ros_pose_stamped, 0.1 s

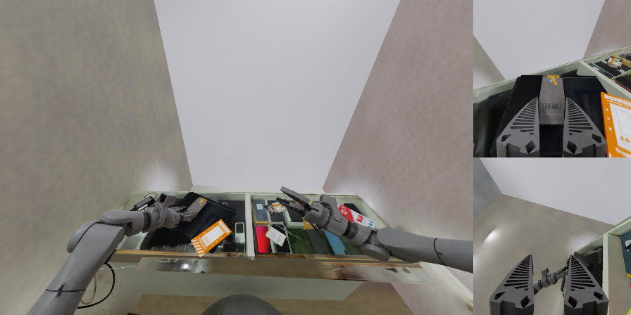R 483 -168 219, 51 85 15, 33 -3 -94, 91. L 513 267 73, 67 -35 -65, -45 -89 1, 65. Base. Camera 46 26 662, 87 0 -50, 0 -100 0
right_pose: {position: {x: 0.4826, y: -0.1680, z: 0.2192}, orientation: {x: -0.647, y: 0.079, z: -0.310, w: 0.692}}
right_gripper: {position: 0.0910}
left_pose: {position: {x: 0.5125, y: 0.2669, z: 0.0733}, orientation: {x: 0.885, y: -0.210, z: 0.403, w: 0.102}}
left_gripper: {position: 0.0652}
base: {forward: 0.0000, left: 0.0000, turn_left: 0.000}

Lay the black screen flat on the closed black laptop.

right_pose: {position: {x: 0.4825, y: -0.1680, z: 0.2191}, orientation: {x: -0.647, y: 0.079, z: -0.311, w: 0.691}}
right_gripper: {position: 0.0921}
left_pose: {position: {x: 0.5101, y: 0.2688, z: 0.0714}, orientation: {x: 0.885, y: -0.210, z: 0.403, w: 0.101}}
left_gripper: {position: 0.0550}
